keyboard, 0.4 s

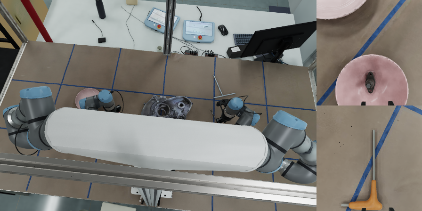R 479 1559 602, 0 100 0, 94 0 34, 36. L -283 1558 644, 1 100 1, 84 -2 54, 35. Camera 1645, 2 91 42, 100 -2 0

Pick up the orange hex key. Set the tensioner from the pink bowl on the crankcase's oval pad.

R> a6 f29 w14 x1 L> a15 f18 w5 i1 q1 l6
